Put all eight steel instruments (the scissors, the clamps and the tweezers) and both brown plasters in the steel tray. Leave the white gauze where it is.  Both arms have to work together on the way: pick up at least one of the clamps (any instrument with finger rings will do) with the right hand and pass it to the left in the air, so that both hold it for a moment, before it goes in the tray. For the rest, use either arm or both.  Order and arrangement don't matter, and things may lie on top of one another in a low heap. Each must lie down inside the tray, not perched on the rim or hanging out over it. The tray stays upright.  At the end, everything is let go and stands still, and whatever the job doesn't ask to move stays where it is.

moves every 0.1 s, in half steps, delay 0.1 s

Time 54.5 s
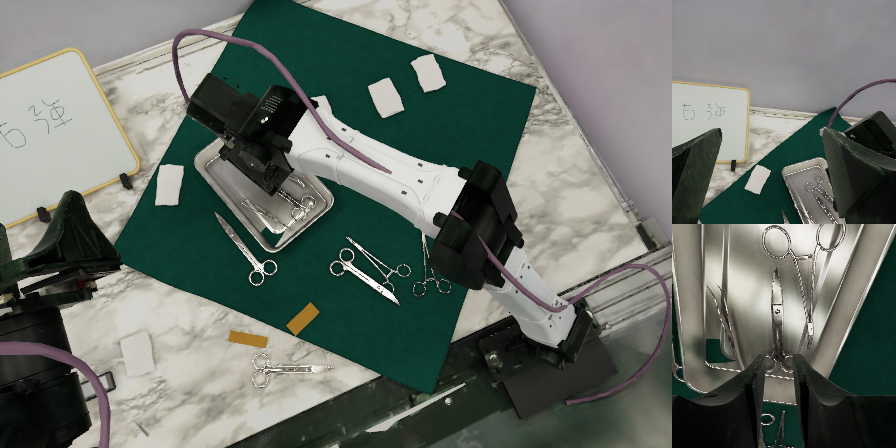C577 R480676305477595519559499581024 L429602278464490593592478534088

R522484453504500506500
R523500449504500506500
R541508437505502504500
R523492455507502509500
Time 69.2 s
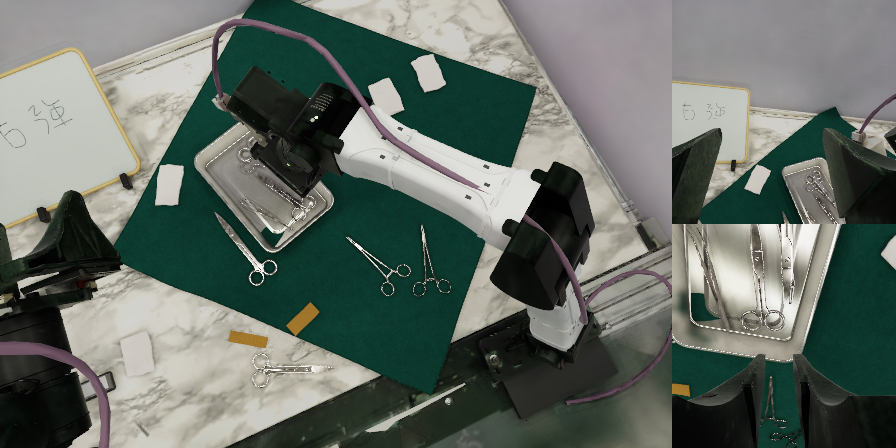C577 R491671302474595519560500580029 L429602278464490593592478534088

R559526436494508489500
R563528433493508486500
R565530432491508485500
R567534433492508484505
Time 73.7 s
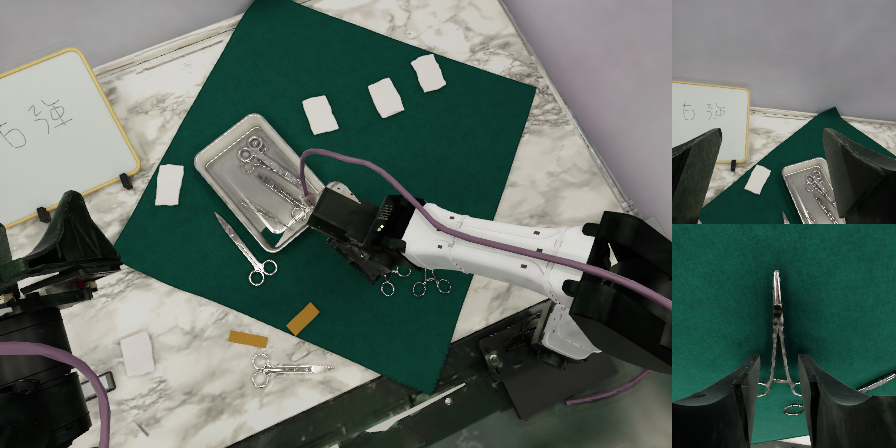C577 R519693274489599512566499575034 L429602278464490593592478534088

R499506502
R501506503
R501506503
R501506503
R499506502
R499504502500500500466
R499504502500500500466
R502504501498500499478
R503504499498500499488
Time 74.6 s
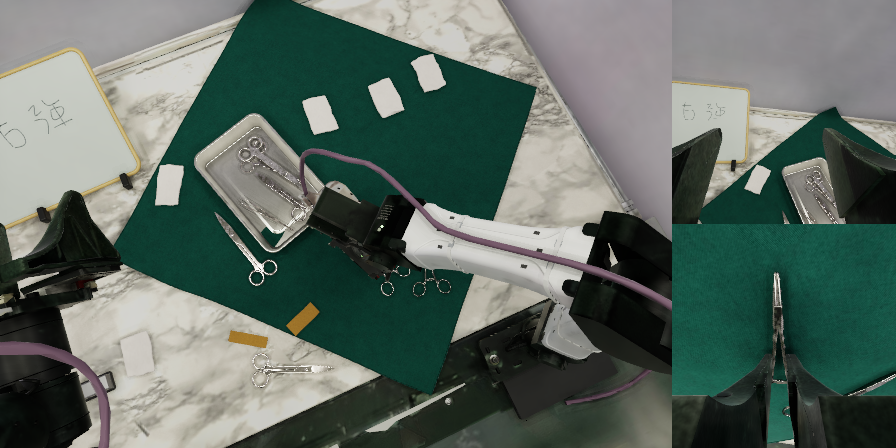C577 R518693275488598513566498575013 L429602278464490593592478534088

R503504499498500499488
R503504499498500499488
R503494499
R503486499
R503466499
R503446499
R491414505
R477382514498498504490
R455382529501494507490
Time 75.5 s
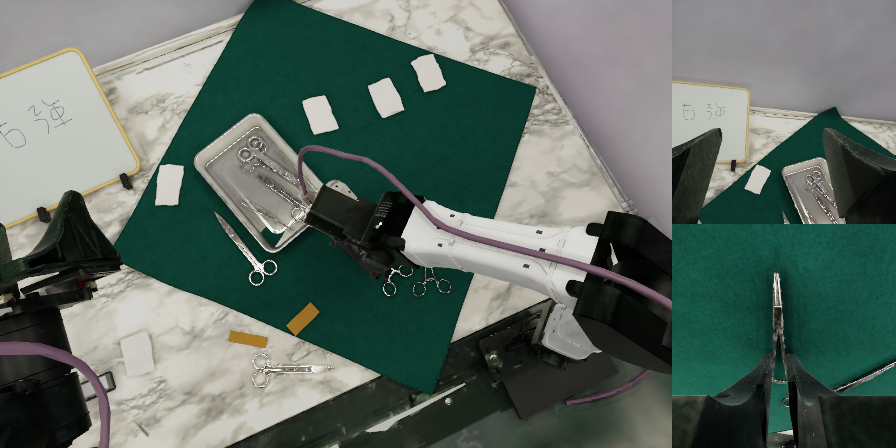C577 R517687275490599512566498575013 L429602278464490593592478534088

R447398539501490507490
R449424539499488502490
R472458525497490497490
R471476527496490494490
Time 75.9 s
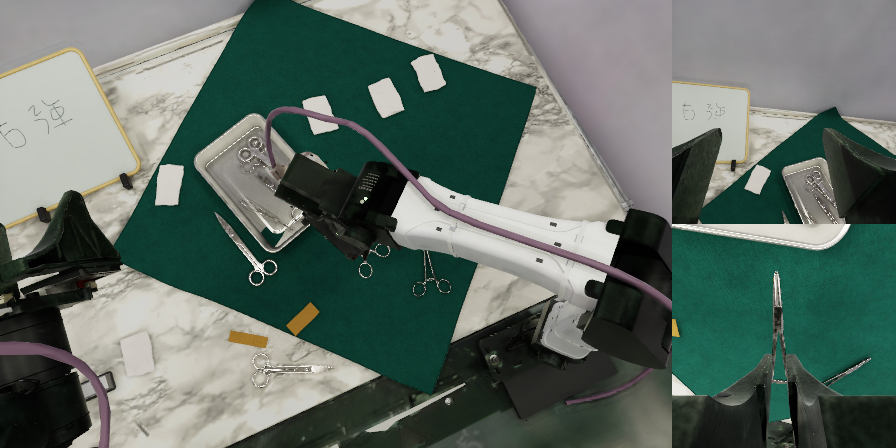C577 R505675282483597515563499578013 L429602278464490593592478534088

R464478530497488497490
R440472546499486502490
R449472539498488504490
R454474537498488504490
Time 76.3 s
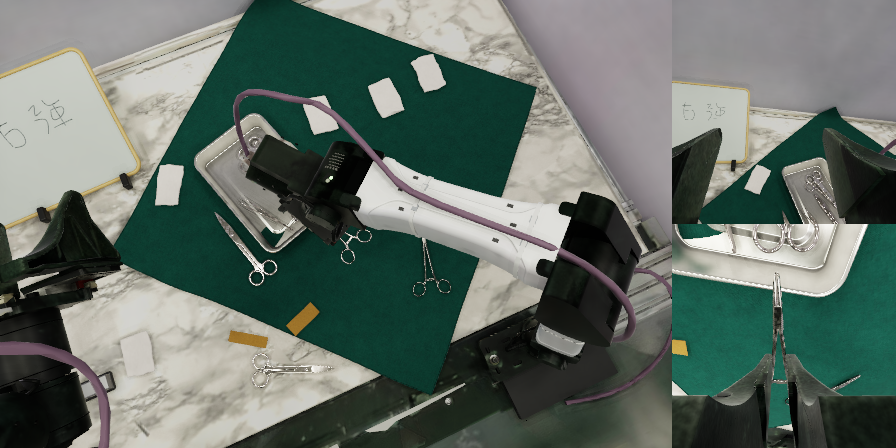C577 R497675288483597516560498580013 L429602278464490593592478534088

R454474537498488504490
R438472546498486504490
R450474538498488504490
R455482535497488503490
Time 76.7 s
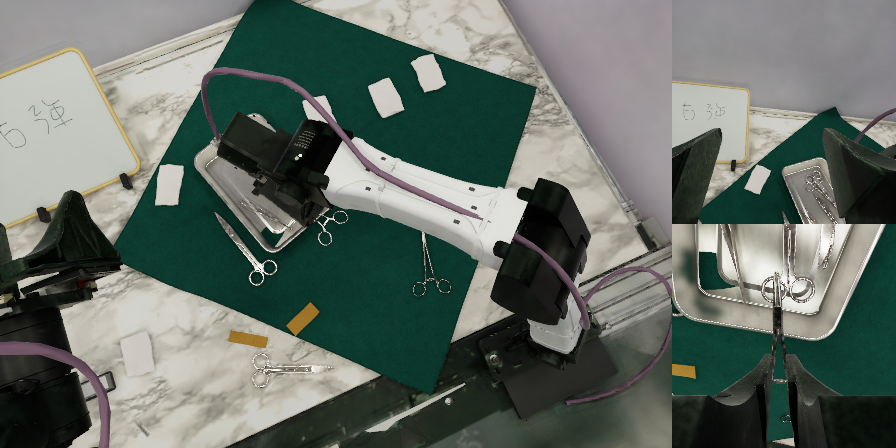C577 R487675295480597517556497583013 L429602278464490593592478534088

R458488532497488501490
R446490542497488503490
R456490534497490503490
R476506520496492500490
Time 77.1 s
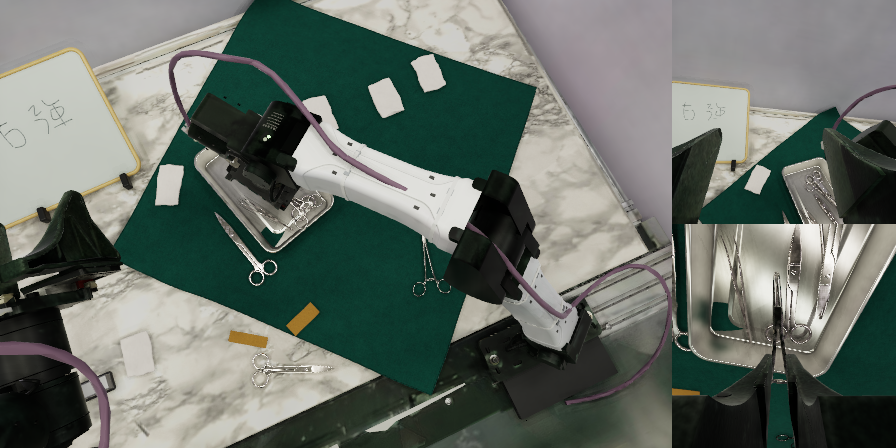C577 R477677302478596517553497585013 L429602278464490593592478534088

R497516507494492500490
R497518507496494500490
R492518510497494503490
R492516510497496503490
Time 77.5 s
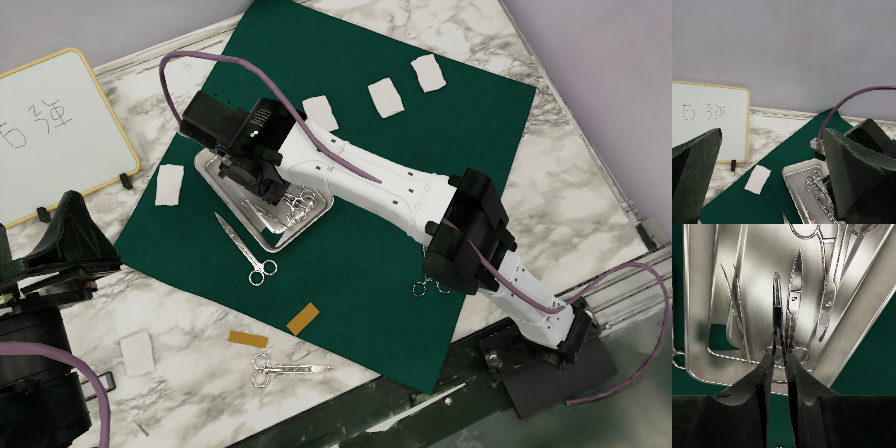C577 R477681303480597516551497586013 L429602278464490593592478534088

R492514508496496505490
R495508507498496506490
R498506506498498506490
R498506504
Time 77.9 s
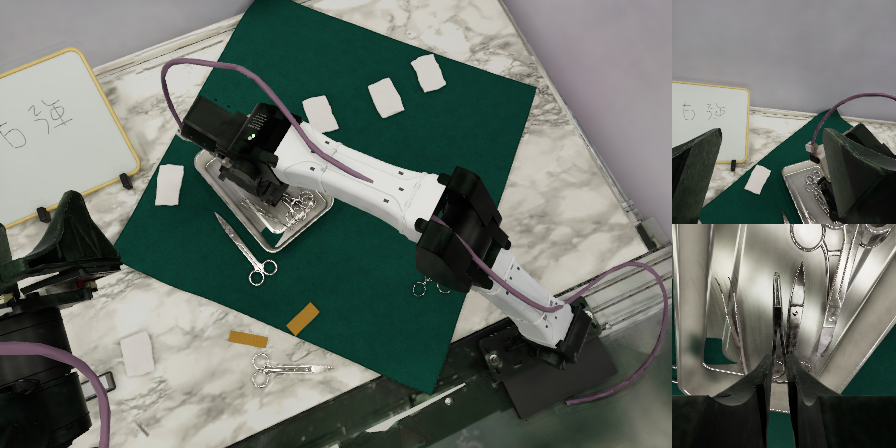C577 R476685303480597515551497586013 L429602278464490593592478534088

R498502504498498506490
R496500505498498506490
R498500504498498506490
R498492506498498506490
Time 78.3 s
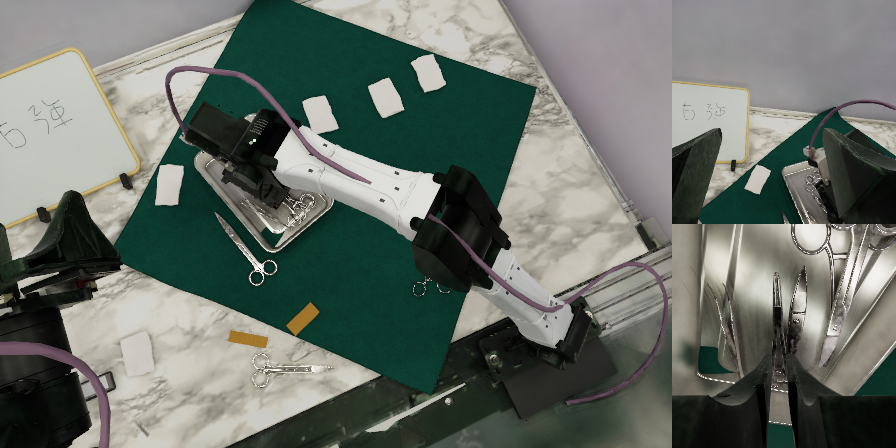C577 R476688303480597515551497586013 L429602278464490593592478534088

R498490504498498506490
R498484504498498506490
R498484504498498506490
R501482503
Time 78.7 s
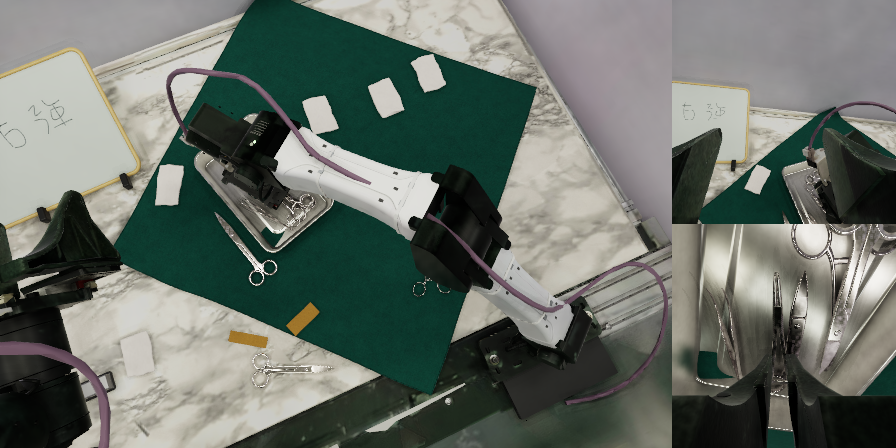C577 R476689304480597516551497586013 L429602278464490593592478534088

R501482503
R501482503
R500482500
R498482499
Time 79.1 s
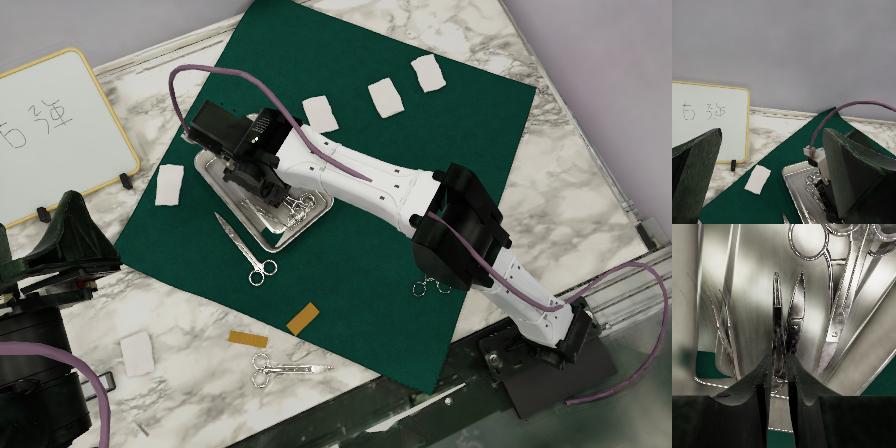C577 R476689304479597514551498586013 L429602278464490593592478534088

R499484497
R499484497
R499484497
R498484499
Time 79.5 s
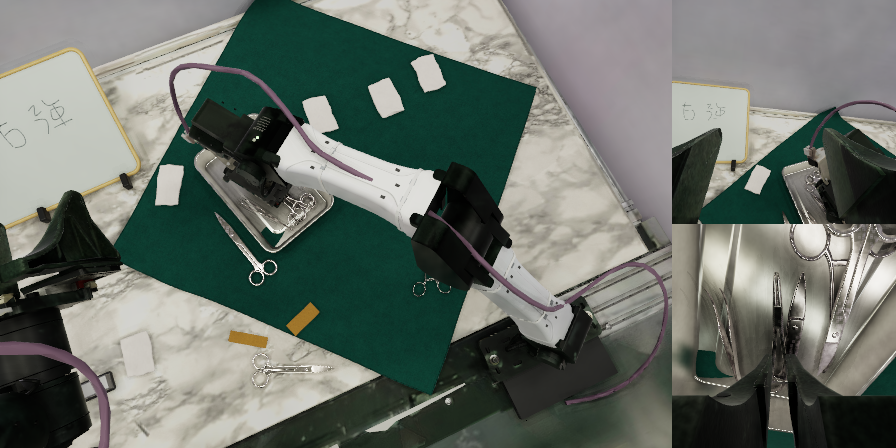C577 R476689304479597513550499586013 L429602278464490593592478534088

R500484500
R500486500
R497488501
R497492501
hold
